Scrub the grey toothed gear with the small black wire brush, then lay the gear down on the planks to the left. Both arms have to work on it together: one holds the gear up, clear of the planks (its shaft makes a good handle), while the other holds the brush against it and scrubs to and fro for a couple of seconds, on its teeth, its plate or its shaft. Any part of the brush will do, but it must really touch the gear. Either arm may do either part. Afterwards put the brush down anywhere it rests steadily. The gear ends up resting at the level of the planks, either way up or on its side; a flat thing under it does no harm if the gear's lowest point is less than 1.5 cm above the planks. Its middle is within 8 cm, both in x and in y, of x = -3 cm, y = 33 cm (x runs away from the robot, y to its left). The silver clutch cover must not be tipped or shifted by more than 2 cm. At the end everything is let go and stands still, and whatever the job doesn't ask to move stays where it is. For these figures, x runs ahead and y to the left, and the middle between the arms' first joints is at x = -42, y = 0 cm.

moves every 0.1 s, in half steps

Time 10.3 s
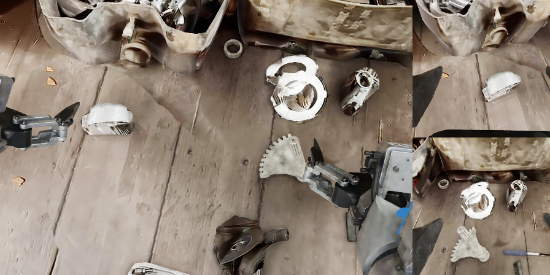C569 R553630300506558582600499493102e556573149 L447633319528561574594500465102e387573182

R509510487498500500491 L529506493499504496495
R517522475496500501491 L558514486498508492495
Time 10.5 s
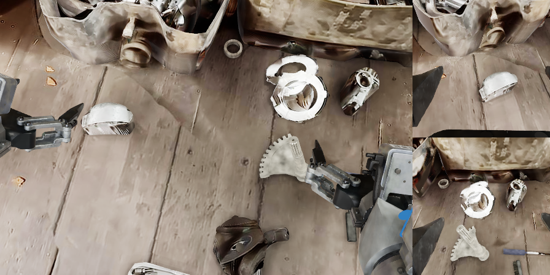C569 R554631299506558581600499493097e556572148 L450634318530561574593499463099e387574182

R528536462492500500485 L587522479499514488491
R531540458490500500489 L600526478498518484494
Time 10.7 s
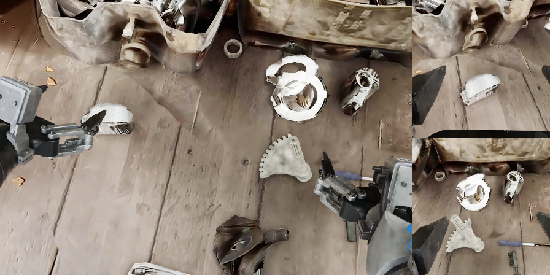C569 R556634295506560580600499493089e557570146 L460636316537559572591494458095e388575184

R536544452488502501485 L607530474496522483491e496512534
R535548450486502501489e532474486 L607528474495524481494e495514540
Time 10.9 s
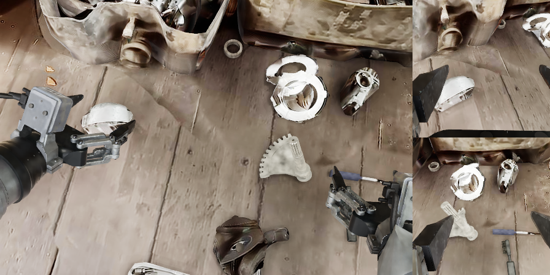C569 R559639290506564577600500492080e559568144 L471638313547557568586487451090e389576187

R534556453484500502485e535478494 L605528475497526480491
R535558457484500500490 L603530475497526480493
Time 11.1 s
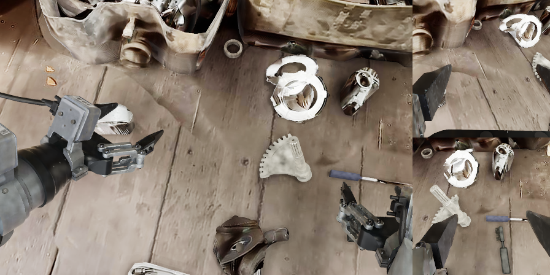C569 R563644286506568573600500492072e563566144 L482640311557553562580480443085e389578191

R529564460484500502485 L603532475497526478490
R527566467484500502489 L605530475495526479493
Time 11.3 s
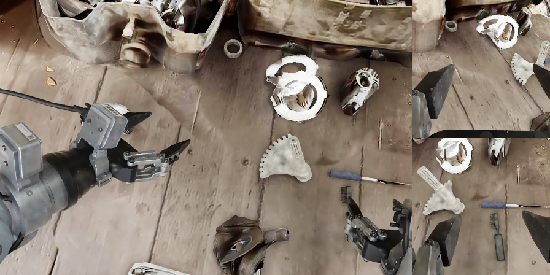C569 R566651282505572569600500493063e564566144 L493643308567549556572473436079e391580196

R524570474485502499485 L603532475495526481491
R518570481488502501490e520506524 L605530477497524480494
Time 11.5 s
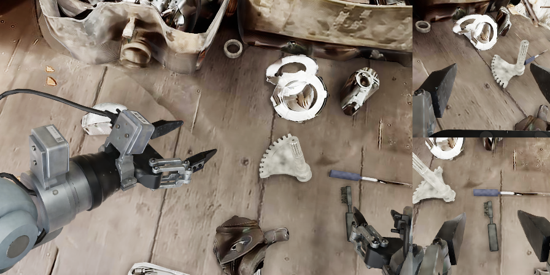C569 R568657280506575566600500492055e565566146 L503645305576544548564468430074e394583201

R509568487488500501485e521508528 L604536479496522483491
R511564493490500500489 L604538479496522483494e545524567
